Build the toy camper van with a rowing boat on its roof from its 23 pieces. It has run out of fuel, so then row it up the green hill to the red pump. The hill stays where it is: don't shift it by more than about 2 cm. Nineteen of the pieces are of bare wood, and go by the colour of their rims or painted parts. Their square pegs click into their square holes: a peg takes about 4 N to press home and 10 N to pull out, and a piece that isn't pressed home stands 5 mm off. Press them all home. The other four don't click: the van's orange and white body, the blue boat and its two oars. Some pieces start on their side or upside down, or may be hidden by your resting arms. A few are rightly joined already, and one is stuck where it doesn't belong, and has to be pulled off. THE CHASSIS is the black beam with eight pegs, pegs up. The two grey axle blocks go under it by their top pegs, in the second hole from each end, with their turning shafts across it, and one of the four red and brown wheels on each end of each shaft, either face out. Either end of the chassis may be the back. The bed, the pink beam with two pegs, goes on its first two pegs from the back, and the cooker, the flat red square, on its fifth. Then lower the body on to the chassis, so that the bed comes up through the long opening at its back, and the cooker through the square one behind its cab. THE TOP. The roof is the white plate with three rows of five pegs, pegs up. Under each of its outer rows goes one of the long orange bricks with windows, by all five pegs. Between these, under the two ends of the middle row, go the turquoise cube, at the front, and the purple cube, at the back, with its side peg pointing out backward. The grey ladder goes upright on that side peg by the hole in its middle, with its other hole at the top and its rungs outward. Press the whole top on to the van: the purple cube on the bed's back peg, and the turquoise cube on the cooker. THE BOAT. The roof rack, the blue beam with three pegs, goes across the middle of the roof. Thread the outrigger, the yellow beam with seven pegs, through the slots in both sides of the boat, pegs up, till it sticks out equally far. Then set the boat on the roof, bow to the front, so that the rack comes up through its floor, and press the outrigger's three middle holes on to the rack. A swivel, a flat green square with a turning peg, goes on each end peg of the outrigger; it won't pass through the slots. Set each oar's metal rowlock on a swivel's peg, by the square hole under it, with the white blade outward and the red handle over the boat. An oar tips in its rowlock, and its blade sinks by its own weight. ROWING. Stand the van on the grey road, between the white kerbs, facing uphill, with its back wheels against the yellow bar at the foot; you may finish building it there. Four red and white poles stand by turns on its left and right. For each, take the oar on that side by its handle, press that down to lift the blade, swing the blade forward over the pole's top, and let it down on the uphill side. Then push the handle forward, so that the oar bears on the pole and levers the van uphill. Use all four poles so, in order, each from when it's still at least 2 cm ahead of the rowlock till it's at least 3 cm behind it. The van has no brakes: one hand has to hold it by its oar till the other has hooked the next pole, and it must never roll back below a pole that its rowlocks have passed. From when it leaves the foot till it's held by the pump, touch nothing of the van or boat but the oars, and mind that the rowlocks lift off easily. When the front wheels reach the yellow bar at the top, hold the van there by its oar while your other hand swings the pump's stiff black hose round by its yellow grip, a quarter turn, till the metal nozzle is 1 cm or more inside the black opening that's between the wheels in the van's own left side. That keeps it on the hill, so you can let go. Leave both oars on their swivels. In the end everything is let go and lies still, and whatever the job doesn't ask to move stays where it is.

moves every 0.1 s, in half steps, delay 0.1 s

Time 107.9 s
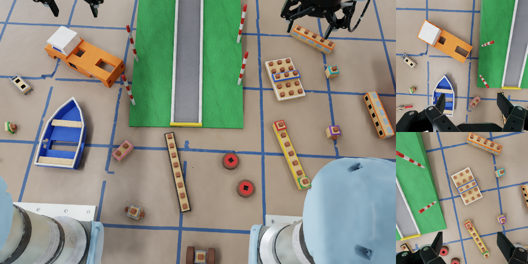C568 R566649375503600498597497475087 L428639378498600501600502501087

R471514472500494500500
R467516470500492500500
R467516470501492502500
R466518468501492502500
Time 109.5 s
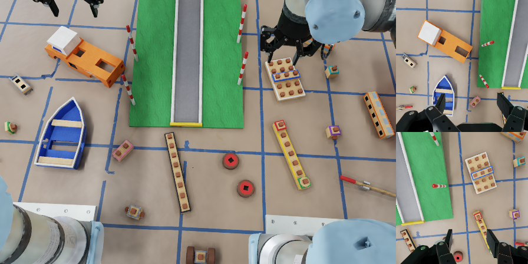C568 R551658361502600498599498486059 L428639378498600501600502501087

R466518468500492500500
R466518468500492500500
R466518468500492500500
R467520470503492501500
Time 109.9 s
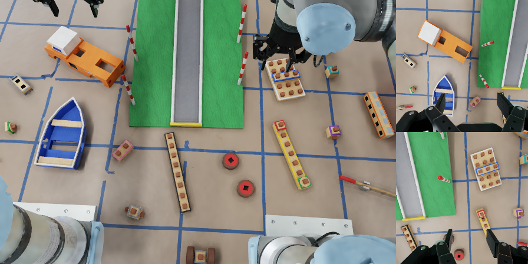C568 R547660357502600498599498489059 L428639378498600501600502501087

R467518470503492501500
R467520470503492501500
R467518470500492500500
R467520470500492500500
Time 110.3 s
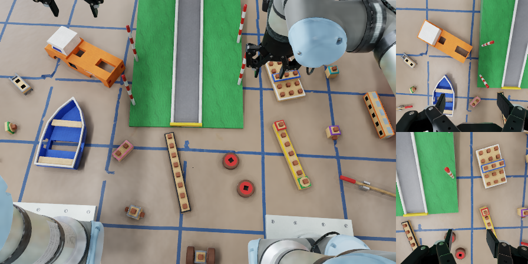C568 R543663354502600499600498492059 L428639378498600501600502501087

R464520469500492500500
R464520469500492500500
R464520469501492502500
R466520468501492502500
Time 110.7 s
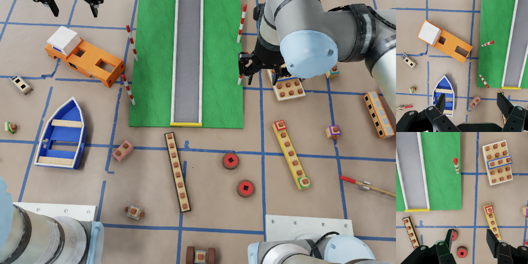C568 R539665350502600499600498496059 L428639378498600501600502501087

R467518470501492502500
R467518470500492500500
R467518470500492500500
R467520470500492500500
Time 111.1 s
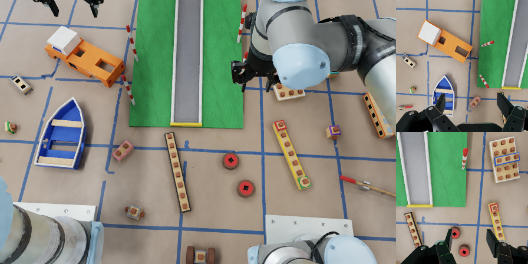C568 R535668346502600499600498499059 L428639378498600501600502501087

R467520470500492500500
R467520470500492500500
R467520470501492502500
R467520470501492502500
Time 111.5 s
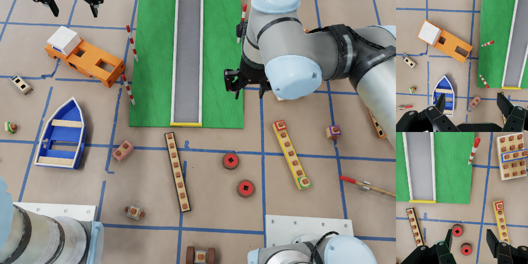C568 R531670343502600499600498503059 L428639378498600501600502501087

R467520470501492502500
R465520471501492502500
R465520471500492500500
R465520471500492500500
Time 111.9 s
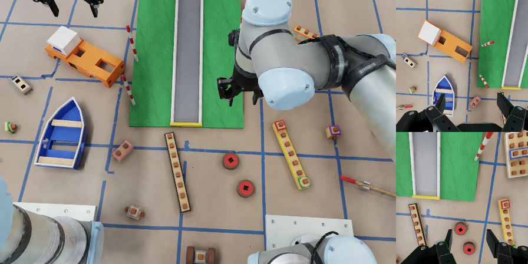C568 R527673339501600499600499506059 L428639378498600501600502501087

R465522471500492500500
R467522470500490500500
R467522470500490500500
R467522470501490502500
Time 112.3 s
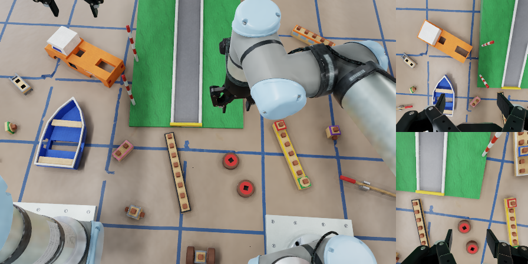C568 R523675336501600499600499509059 L428639378498600501600502501087

R467520470501492502500
R467520470501492502500
R467520470501492502500
R465522471500492500500
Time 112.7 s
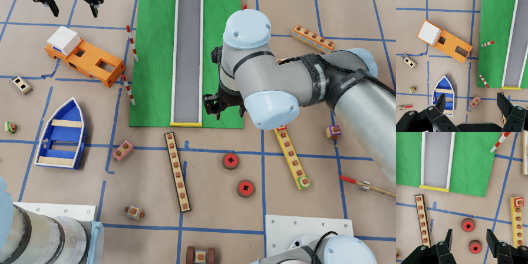C568 R519678332501600499599499513059 L428639378498600501600502501087

R465522471500492500500
R465522471500492500500
R465524471500492500500
R467524470500492500500
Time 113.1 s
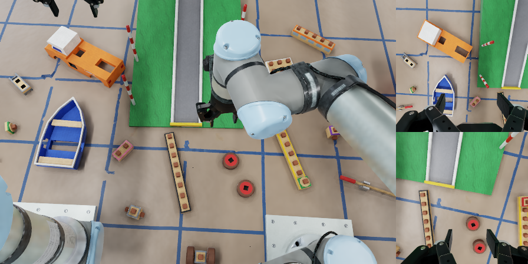C568 R515680329501600499599499516059 L428639378498600501600502501087

R468524471500492500500
R468524471500492500500
R468524471500492500500
R466526472500492500500
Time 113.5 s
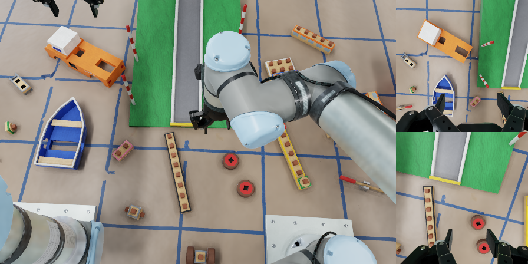C568 R511683325501600499598499520059 L428639378498600501600502501087

R466526472500494500500
R466526472500494500500
R466526472500494500500
R466526472500492500500
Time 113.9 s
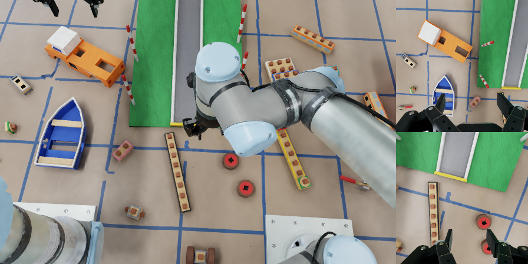C568 R507686322501600499597499523059 L428639378498600501600502501087

R468524471500492500500
R469524473500492500500
R471524476501494502500
R472522478
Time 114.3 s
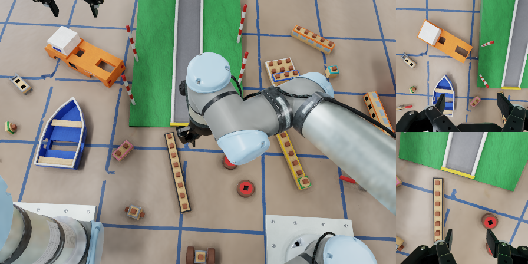C568 R503689319501600500597499526059 L428639378498600501600502501087

R475522481500496500500
R477520482500496500500
R479518483
R483516485500496500500
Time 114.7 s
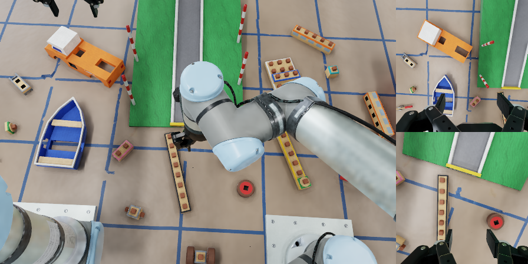C568 R500692317501600500596499527059 L428639378498600501600502501087

R484514487
R485514489
R486512490500496500500
R489512491
